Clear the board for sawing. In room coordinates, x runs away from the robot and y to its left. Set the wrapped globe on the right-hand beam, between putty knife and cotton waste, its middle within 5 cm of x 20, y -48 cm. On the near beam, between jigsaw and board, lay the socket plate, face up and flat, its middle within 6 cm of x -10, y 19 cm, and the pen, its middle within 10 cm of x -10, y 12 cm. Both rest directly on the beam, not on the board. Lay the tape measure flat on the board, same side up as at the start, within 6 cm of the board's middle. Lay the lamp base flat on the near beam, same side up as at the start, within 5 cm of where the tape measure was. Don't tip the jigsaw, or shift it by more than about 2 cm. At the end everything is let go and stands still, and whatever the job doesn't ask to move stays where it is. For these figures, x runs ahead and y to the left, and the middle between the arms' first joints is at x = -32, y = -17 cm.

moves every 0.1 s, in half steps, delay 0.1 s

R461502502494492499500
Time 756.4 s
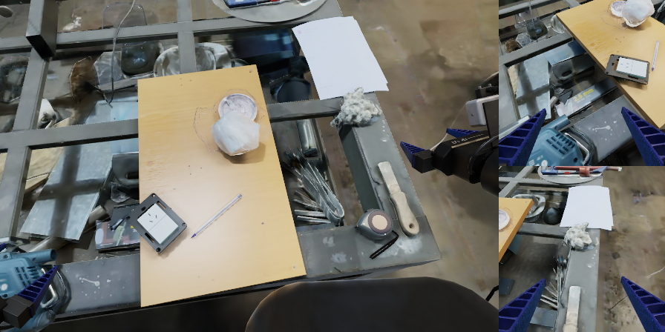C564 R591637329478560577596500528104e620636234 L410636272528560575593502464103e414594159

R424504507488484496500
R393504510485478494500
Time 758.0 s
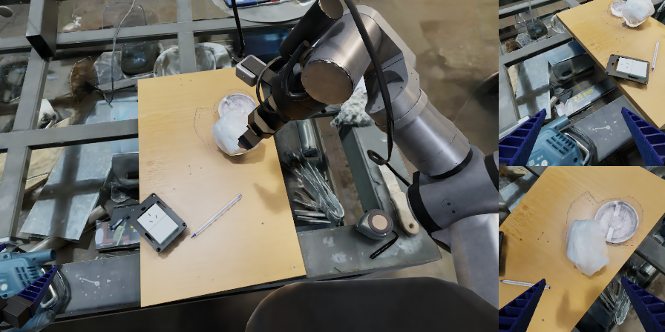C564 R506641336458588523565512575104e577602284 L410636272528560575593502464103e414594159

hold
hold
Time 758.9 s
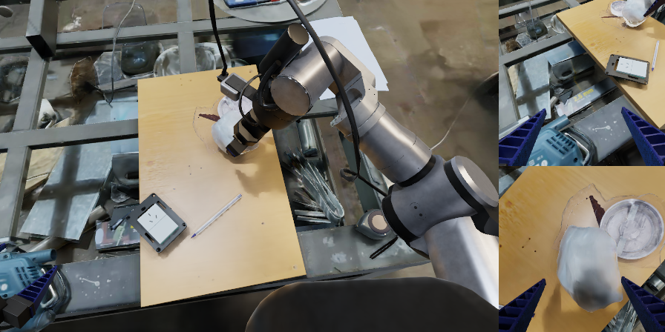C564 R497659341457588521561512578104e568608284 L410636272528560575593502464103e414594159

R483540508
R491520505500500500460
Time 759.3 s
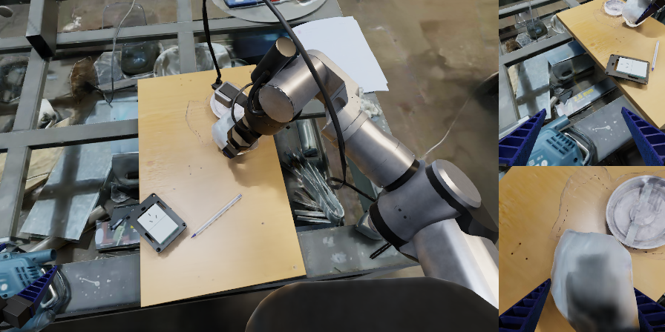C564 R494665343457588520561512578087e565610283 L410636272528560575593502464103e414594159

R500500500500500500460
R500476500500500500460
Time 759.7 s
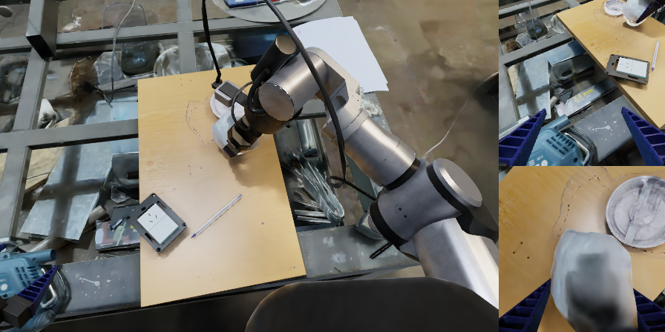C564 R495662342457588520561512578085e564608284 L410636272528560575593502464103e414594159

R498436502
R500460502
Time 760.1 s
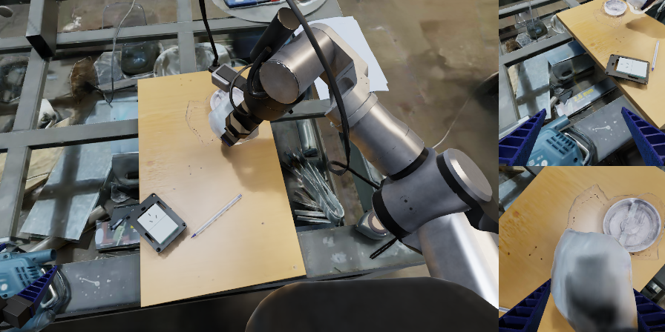C564 R494653343457588521561511578085e564603284 L410636272528560575593502464103e414594159

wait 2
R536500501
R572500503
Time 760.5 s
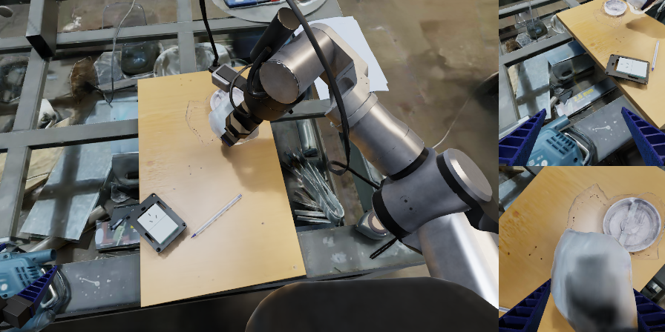C564 R496653343457588520561512578085e566604284 L410636272528560575593502464103e414594159

R603502503500504500490
R613500501
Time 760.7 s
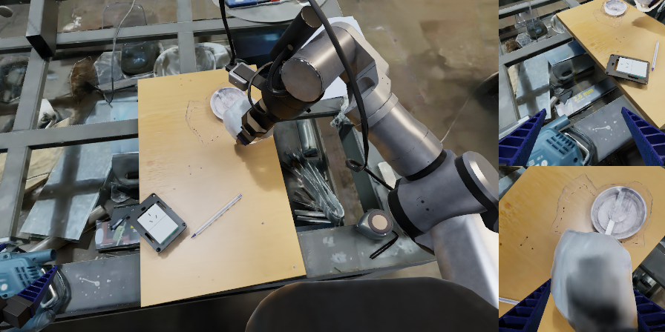C564 R505653343457588521562512578085e573605284 L410636272528560575593502464103e414594159

R621500502500504502490
R621500502
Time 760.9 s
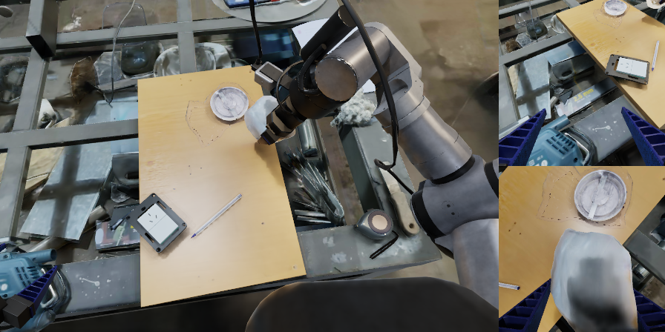C564 R518653343457588521563512577085e583607283 L410636272528560575593502464103e414594159

R621500502502502500490
R621500502502504500490
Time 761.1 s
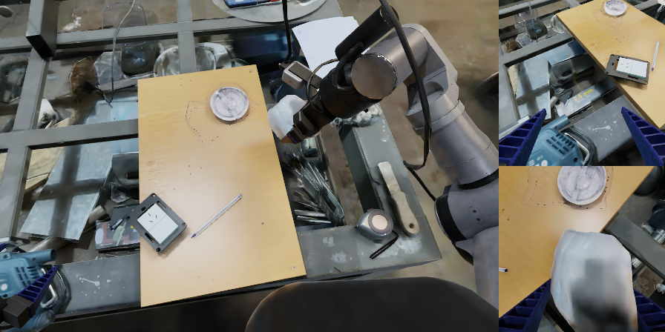C564 R531653344457588522564512576085e592608280 L410636272528560575593502464103e414594159

R621500502500504500490
R621500502
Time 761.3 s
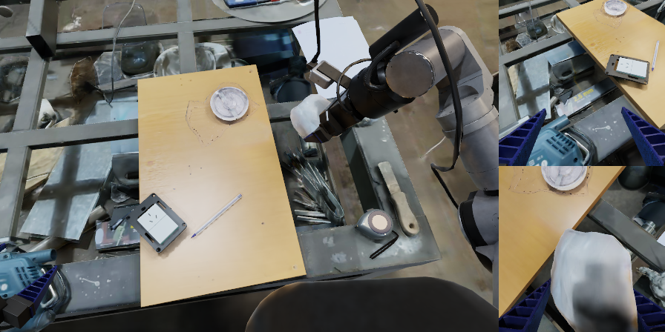C564 R543653344457588523564512576085e599608277 L410636272528560575593502464103e414594159

R623500504500506500490
R625502504500506500490
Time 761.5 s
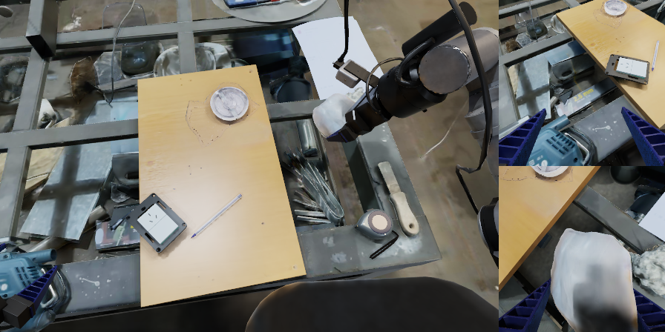C564 R556652344458588523565512575085e605607273 L410636272528560575593502464103e414594159

R623510502500506500490
R621516502498506502490
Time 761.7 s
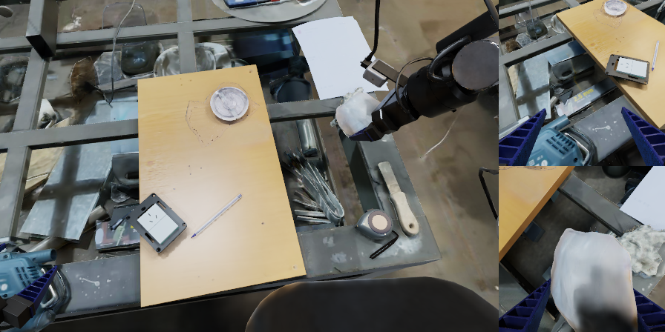C564 R569653345458588524566511574085e610606270 L410636272528560575593502464103e414594159

R585544500
R552568502
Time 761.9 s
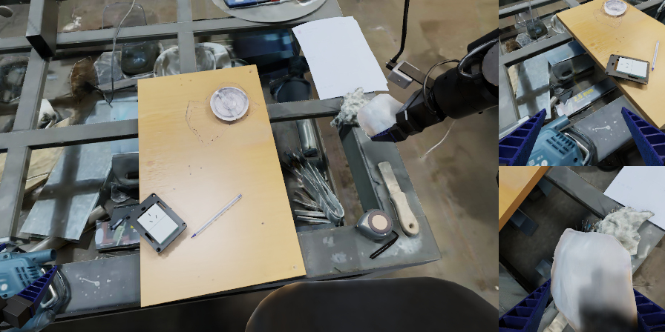C564 R581655345458588524567512573085e613606268 L410636272528560575593502464103e414594159

R522566499
R508552499
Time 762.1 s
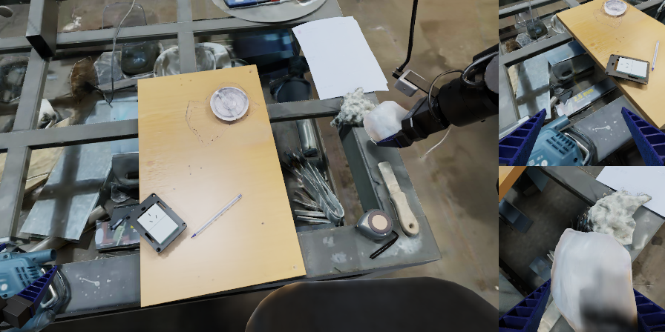C564 R585662345458588524567512573085e614608267 L410636272528560575593502464103e414594159

R498538500
R500532498
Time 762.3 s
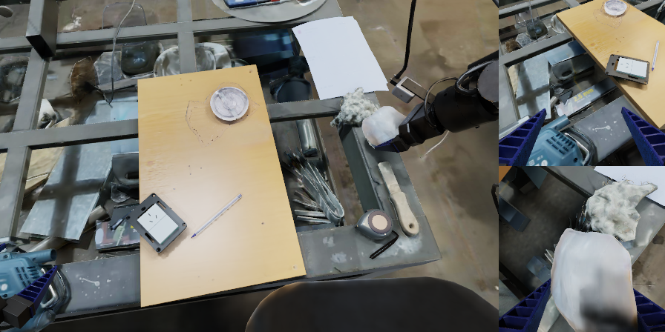C564 R585667345458588524568513573085e614610266 L410636272528560575593502464103e414594159

R500516500500500498520
R500508500500500498520
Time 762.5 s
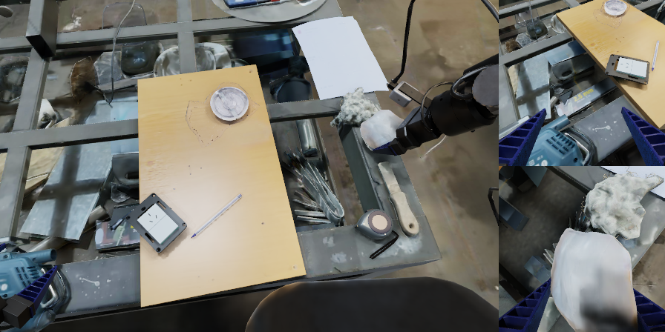C564 R585670345458588524568513573086e614611266 L410636272528560575593502464103e414594159

R498502502502500500516
hold
